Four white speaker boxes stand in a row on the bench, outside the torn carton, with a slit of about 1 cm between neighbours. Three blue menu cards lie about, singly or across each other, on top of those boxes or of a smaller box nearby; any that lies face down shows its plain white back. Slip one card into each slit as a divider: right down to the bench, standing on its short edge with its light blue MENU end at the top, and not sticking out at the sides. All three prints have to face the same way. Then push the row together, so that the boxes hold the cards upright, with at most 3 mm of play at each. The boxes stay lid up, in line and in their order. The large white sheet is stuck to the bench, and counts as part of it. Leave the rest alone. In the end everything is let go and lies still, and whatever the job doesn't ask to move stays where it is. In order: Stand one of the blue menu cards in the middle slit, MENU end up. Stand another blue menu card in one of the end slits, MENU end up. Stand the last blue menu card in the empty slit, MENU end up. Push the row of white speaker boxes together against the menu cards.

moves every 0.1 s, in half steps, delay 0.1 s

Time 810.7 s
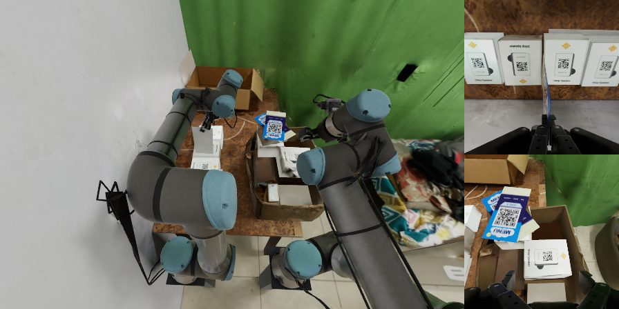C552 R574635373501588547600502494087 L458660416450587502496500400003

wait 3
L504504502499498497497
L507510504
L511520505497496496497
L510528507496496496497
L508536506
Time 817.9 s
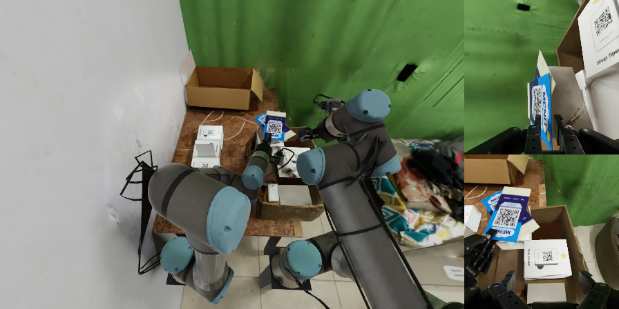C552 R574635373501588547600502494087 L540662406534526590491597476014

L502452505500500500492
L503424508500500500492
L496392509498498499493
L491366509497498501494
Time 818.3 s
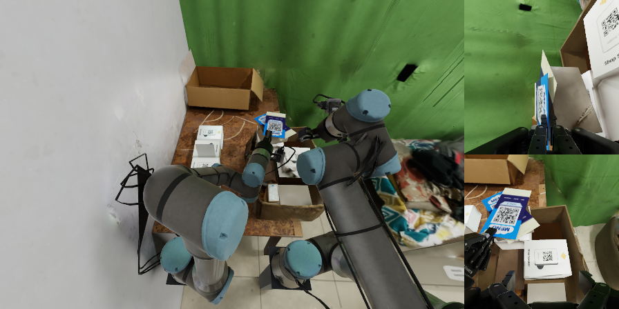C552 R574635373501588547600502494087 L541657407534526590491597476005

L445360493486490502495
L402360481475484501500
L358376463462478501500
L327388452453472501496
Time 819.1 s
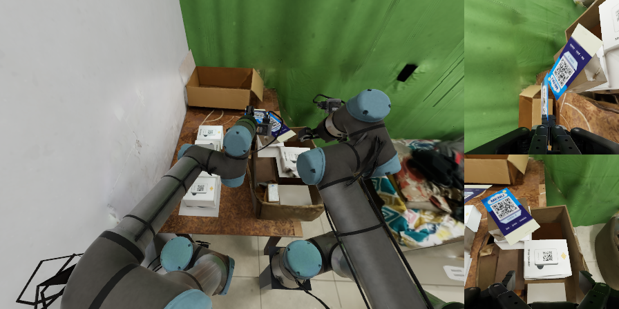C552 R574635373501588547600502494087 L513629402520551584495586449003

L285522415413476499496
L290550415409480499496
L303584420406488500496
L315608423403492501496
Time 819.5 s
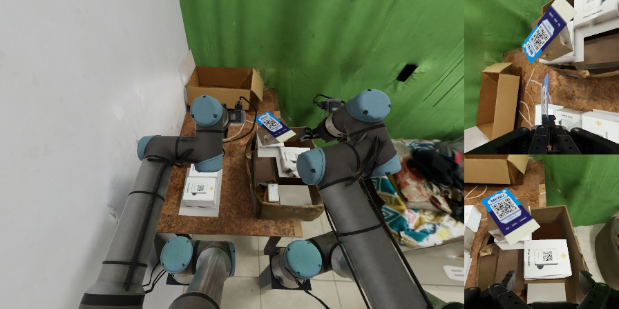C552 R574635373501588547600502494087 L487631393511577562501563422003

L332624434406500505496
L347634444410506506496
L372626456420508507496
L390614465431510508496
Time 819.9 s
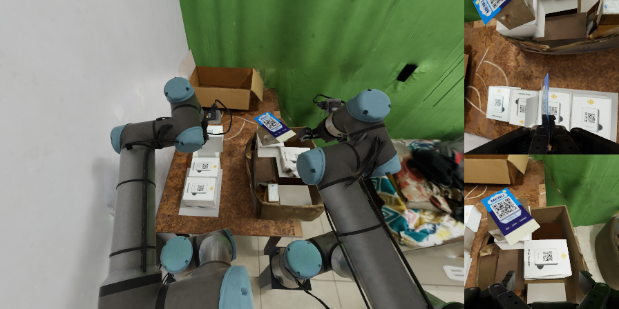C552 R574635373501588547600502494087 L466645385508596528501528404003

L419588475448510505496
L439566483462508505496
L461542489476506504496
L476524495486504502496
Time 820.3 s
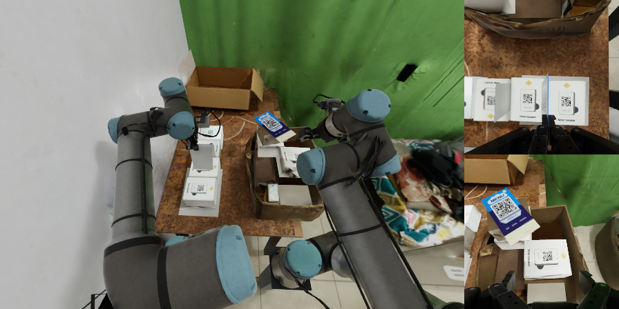C552 R574635373501588547600502494087 L455657382506600504497504400003

L487512498493502501496
L494506499
L496502498
hold
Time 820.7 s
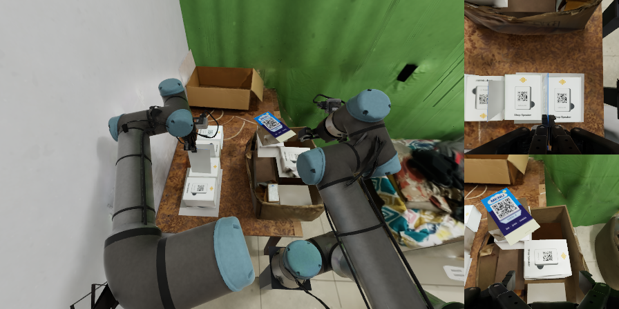C552 R574635373501588547600502494087 L453659382506600500496500400003

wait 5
L501506503497500501496
L502510505496500500496
L504522506494500499496
L504530506494500499496
L504536506
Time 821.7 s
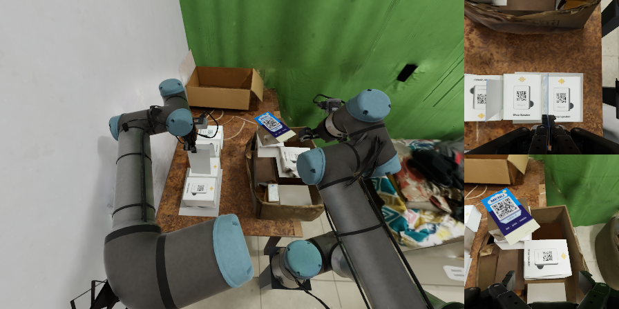C552 R574635373501588547600502494087 L453660382506600498496498400003

L503540504
L502546501
L502548501
L497558501499500497496
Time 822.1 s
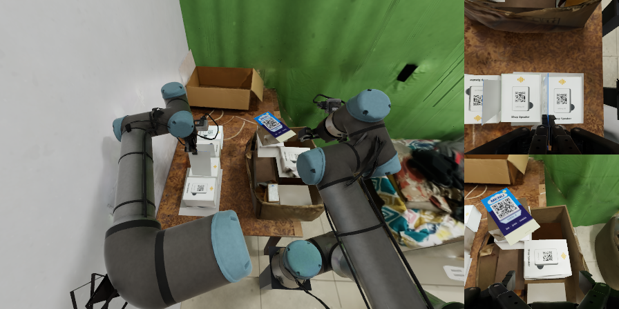C552 R574635373501588547600502494087 L453665382506600497496497400003

L493570501498500495496
L488588501498500490496
L484604501499500488496
L482606500500500487496
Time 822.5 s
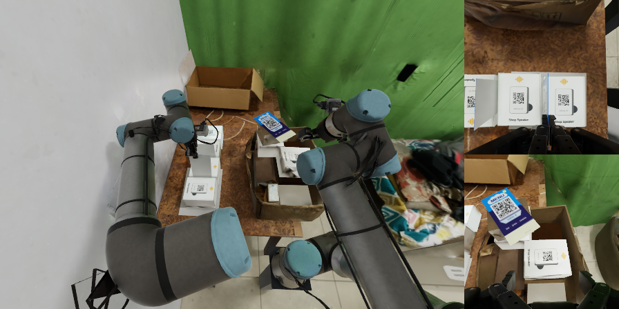C552 R574635373501588547600502494087 L452673383508600496496496400003

L482606500500500487496
L487584500501500489496
L491564500499500493496
L496542500
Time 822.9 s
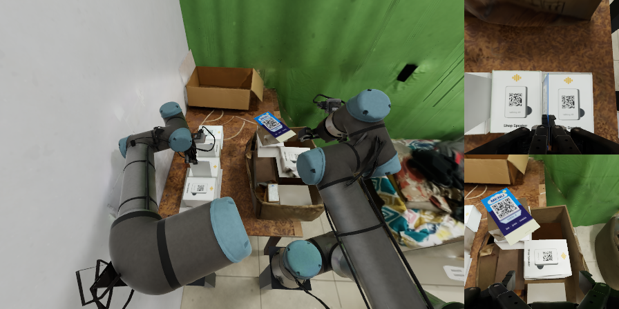C552 R574635373501588547600502494087 L450685383513599496496497400003

L498524499
L500516500499500497530
L500510500501500498530
L500508500501500498530
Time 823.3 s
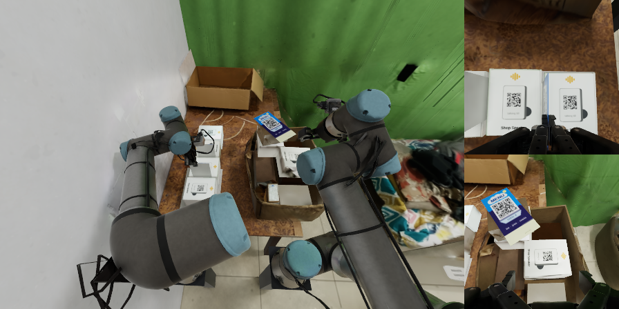C552 R574635373501588547600502494087 L449688383514599496495496400003

L500506500500500500530
L501504498500500500524
L501502498500500500509
hold
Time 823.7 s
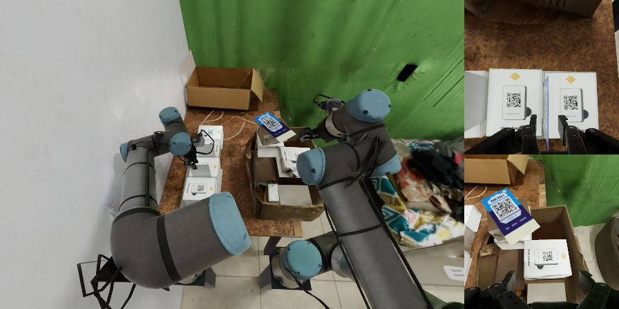C552 R574635373501588547600502494087 L449689383514599496495497400033

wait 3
L497486501
L496472503
L499434506501504498500
L503398513504508497500
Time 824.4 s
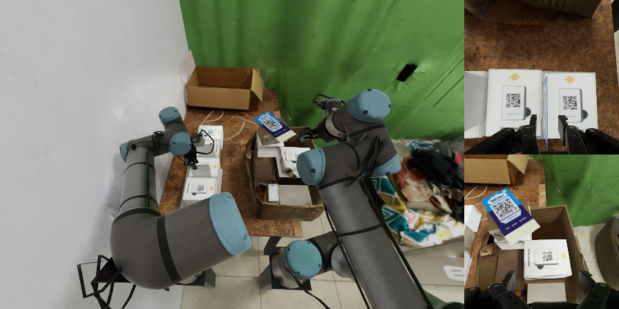C552 R574635373501588547600502494087 L449688383515599496495496400033

L546380534511530487500
L588376553519550480500
L625384580524568470500
L649396601528580462500
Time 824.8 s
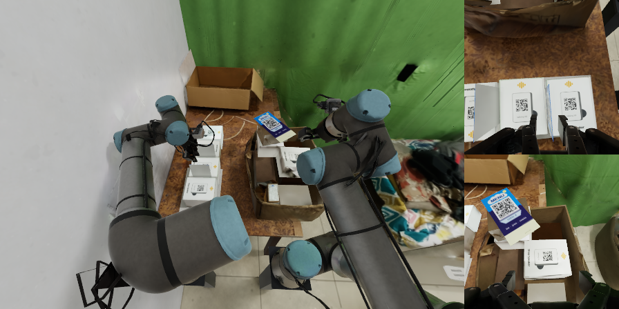C552 R574635373501588547600502494087 L454675386518598498485501401033

L657412620530586457505
L659424635530588453505
L654436648530588448507
L648446656530588444507
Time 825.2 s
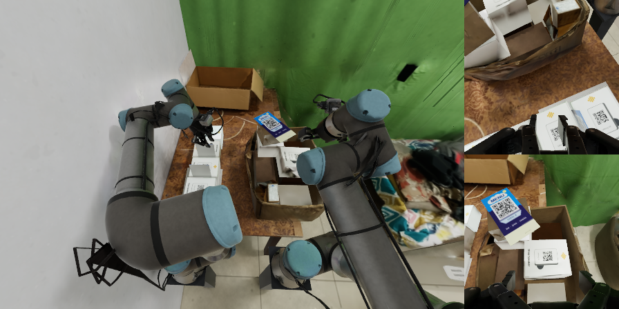C552 R574635373501588547600502494087 L472664400535594500454517413034

L641458662530586439506
L635468663531582437500
L628478660531580433500
L624486655532576431500
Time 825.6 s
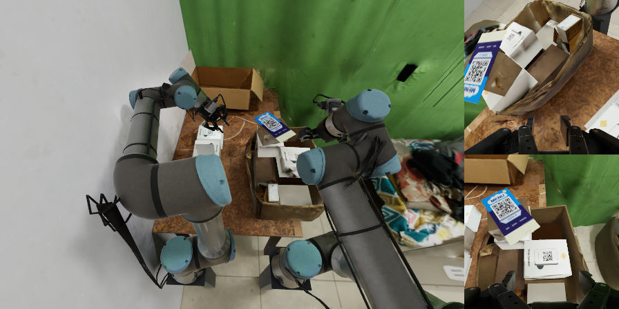C552 R574635373501588547600502494087 L489658419556583494433541438041

L617494643534574427500
L613500632535570426500
L608506612536568424500
L603510594537564422500
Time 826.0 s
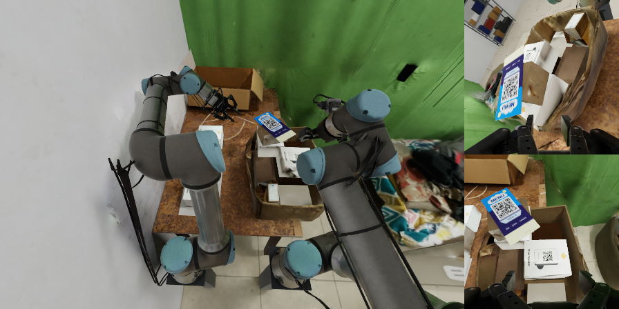C552 R574635373501588547600502494087 L503657436575564483434568467042

L599514567539562421500
L596516545542558420500
L597520517538546432500
L599524494532536444500
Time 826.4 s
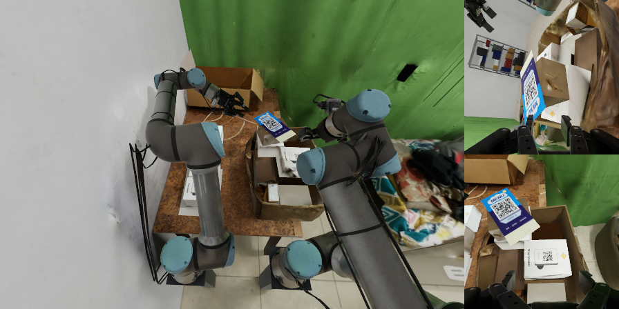C552 R574635373501588547600502494087 L515658445586542470455589495042

L597526479521522461500
L592528472513514478500
L575524475506508487500
L558520478503504495500
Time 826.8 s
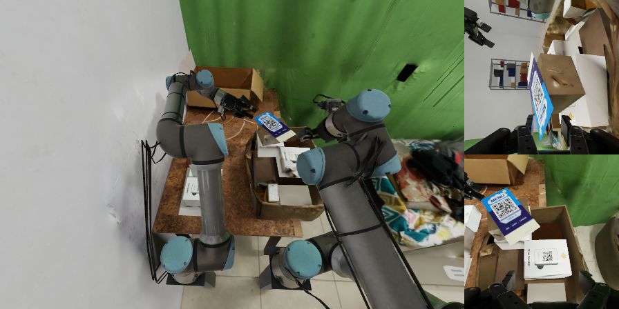C552 R574635373501588547600502494087 L526660444588529463472596509042

L538514486
L522508491
L512502495
L506502496
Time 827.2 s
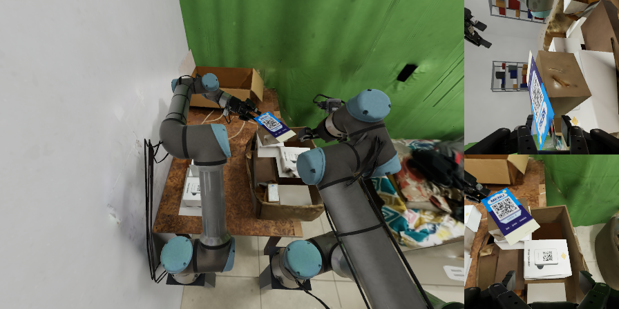C552 R574635373501588547600502494087 L532663442588528462474596510042

L504500497
hold
hold
hold
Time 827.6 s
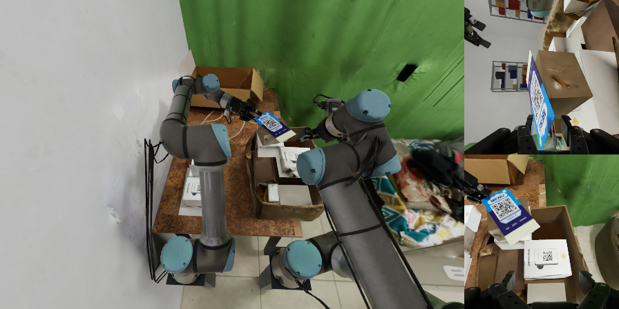C552 R574635373501588547600502494087 L533663441588528462474596511042

hold
L503500499
L508500497
L511500496
L513500496
L511502496501500498460
L511502496501500498460
L507502499501500498460
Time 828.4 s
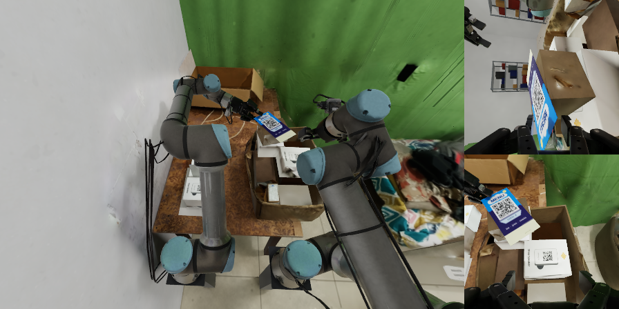C552 R574635373501588547600502494087 L534663441588528462474596511042

L505502498
L503490499500500500466
L501480498500500500481
L504450497500500500490
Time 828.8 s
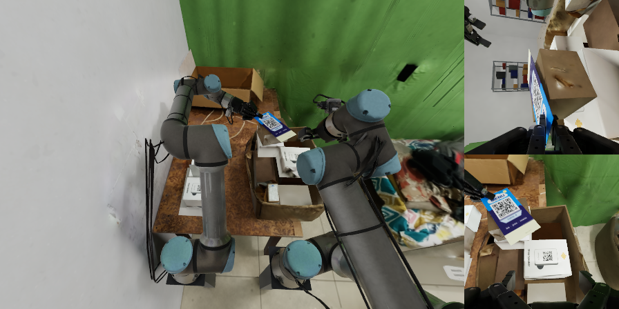C552 R574635373501588547600502494087 L535663441589527463475596511009

L508422497500500500491
L506390496499498502492
L504364497499496502493
L463352506495478515495
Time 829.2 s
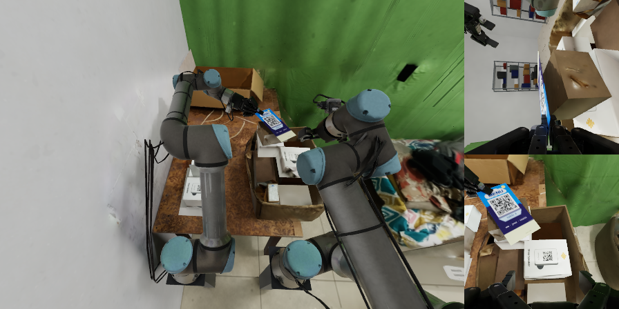C552 R574635373501588547600502494087 L535654440589527463475596510004

L424348514491460527500
L386362522488442541500
L361378527486428551500
L351404531485422557496
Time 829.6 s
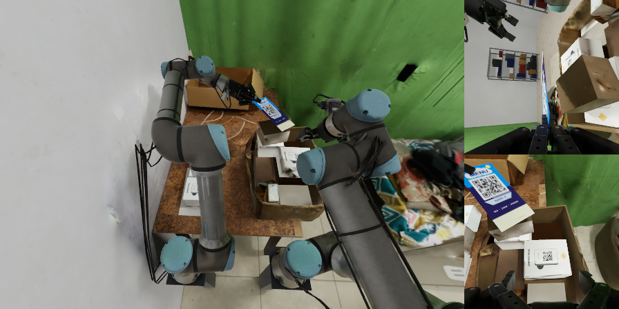C552 R574635373501588547600502494087 L528637442590535474464593503003

L348424532483418561496
L350448532484416564496
L354468532483416565496
L360488531484416568496
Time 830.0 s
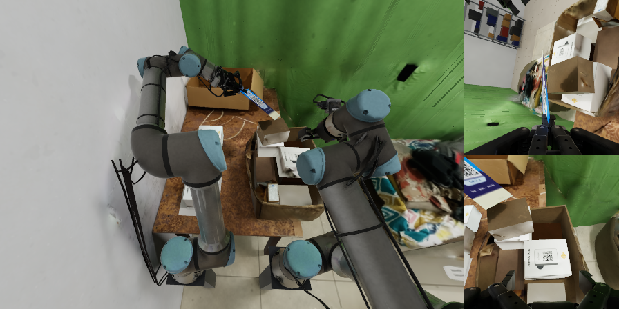C552 R574635373501588547600502494087 L511627445582557499444581482003

L364504531484416568496
L372520528485416571496
L378532526487416572496
L386544522486418573496
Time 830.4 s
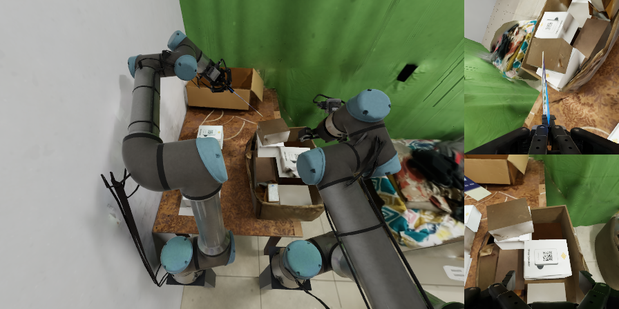C552 R574635373501588547600502494087 L495627448559579518433560456003

L392554520488420574497
L400562517488420574496
L406570514489422575496
L413576508491422576496
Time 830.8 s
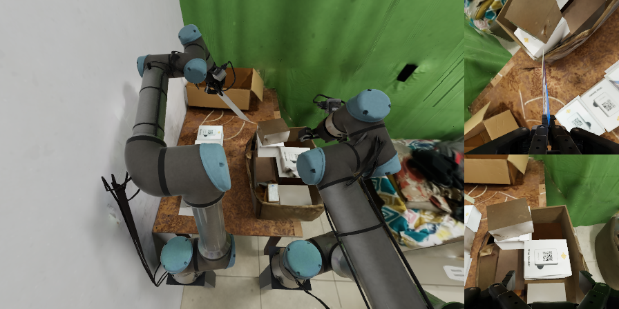C552 R574635373501588547600502494087 L482634451524593527437536431003

L419584506491424576496
L428590502491424576496
L433594500493424577496
L442592496494428575496
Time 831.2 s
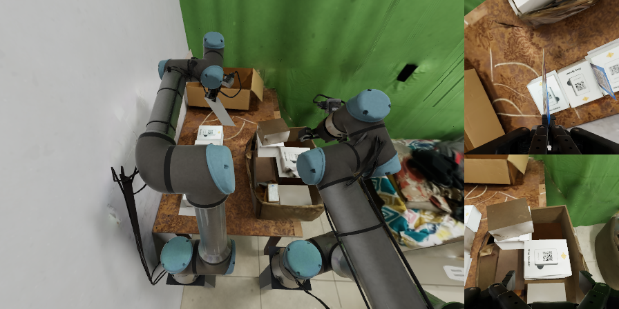C552 R574635373501588547600502494087 L472643451485596524455515412003

L450592493496430572496
L459578493496440563496
L468568493497448555496
L478552496497462541497
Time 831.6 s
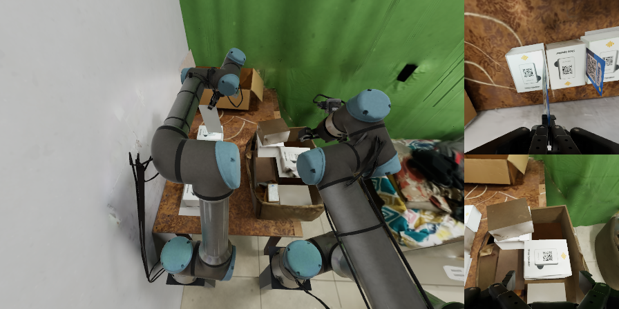C552 R574635373501588547600502494087 L465654450452587512481502402003

L484540496498472530496
L492526498499482520496
L496516500500490513497
L497510501499496506497
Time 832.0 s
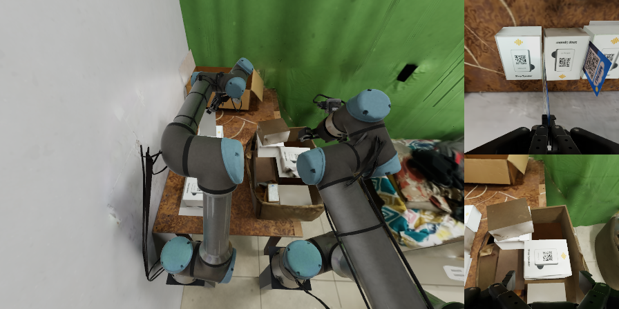C552 R574635373501588547600502494087 L463660449439579504494500400003

L499506502
L499504502
hold
hold
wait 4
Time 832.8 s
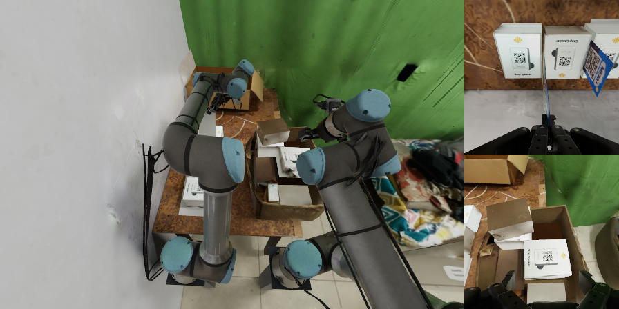C552 R574635373501588547600502494087 L463661450438578503495499400003

L504504502500498500497
L507510504500496500497
L511518505
L511526505498494499497
L510534503
L508538502
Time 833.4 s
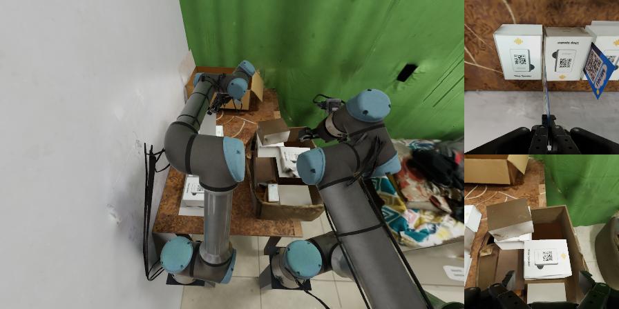C552 R574635373501588547600502494087 L464662450437578501497499400003

L504542500
L502546501
L497558501
L493568501500500496497
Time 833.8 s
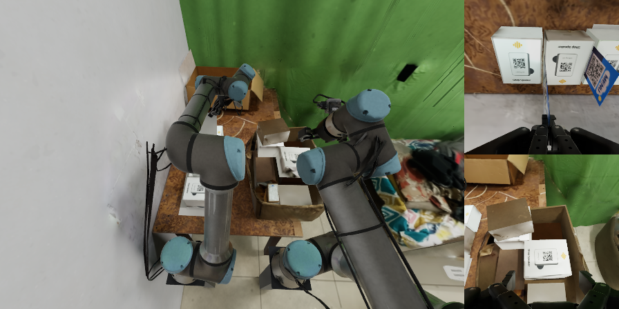C552 R574635373501588547600502494087 L464667451438578500498499400003

L488586501500500491497
L482602500499500488497
L480604499500500487497
L480604499500500487497
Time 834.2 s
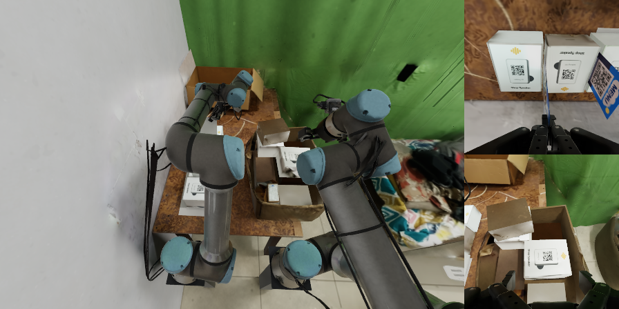C552 R574635373501588547600502494087 L463676451440580500498499400003

L483584498501500489497
L487564500499500493497
L491540500
L494524499
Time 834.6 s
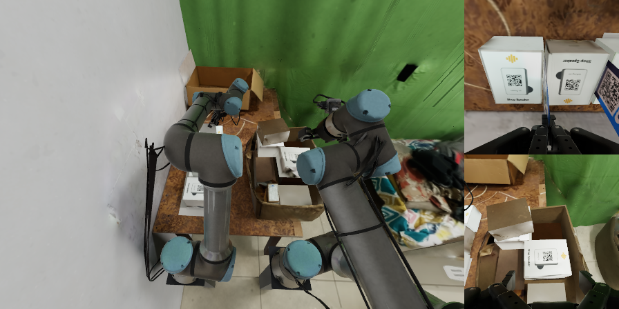C552 R574635373501588547600502494087 L461687451443582500497499400003

L496514498499498497531
L496510498501498498531
L498508499501498498531
L498506499500500500531
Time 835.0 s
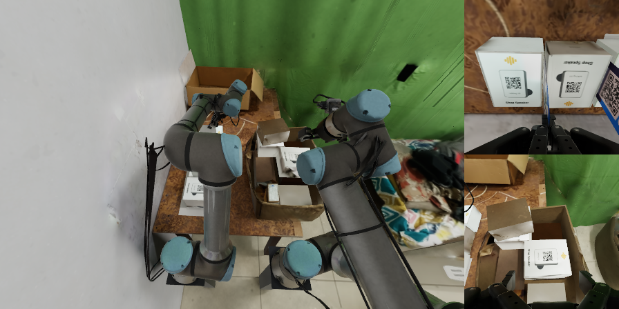C552 R574635373501588547600502494087 L461689451444583500497498400006

L498504499500500500524
L498504499500500500509
hold
hold
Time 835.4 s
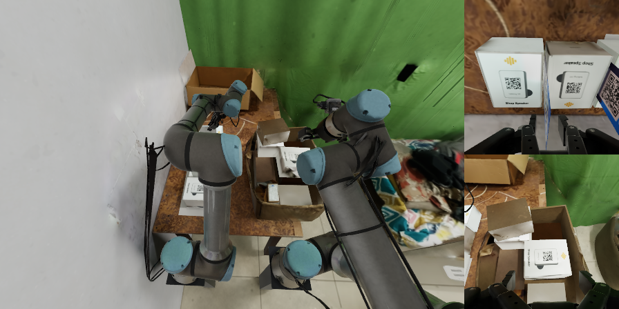C552 R574635373501588547600502494087 L461689451444583500498499400034

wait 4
L507488499
L513478500
L536444500498504499500
L557412502497508496500
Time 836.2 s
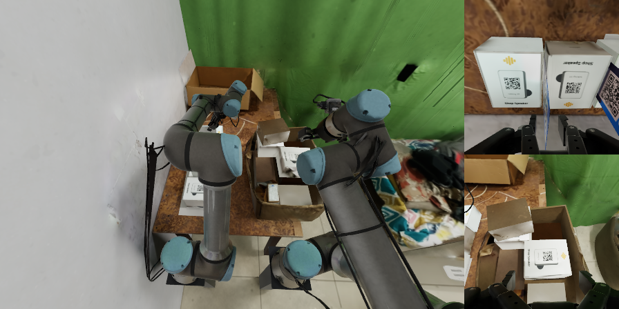C552 R574635373501588547600502494087 L461689451444583500498498400034

L559404516491530491500
L555404529485550486500
L535430560476570481506
L520456586471584477506
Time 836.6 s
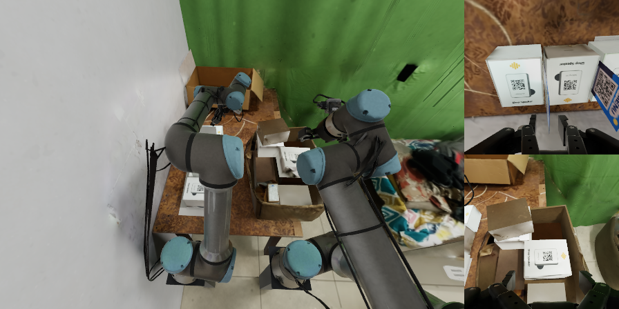C552 R574635373501588547600502494087 L467679452447585502487495401034

L502490617468592475509
L489522640465594471509
L477554654463596471509
L468576663461596470506
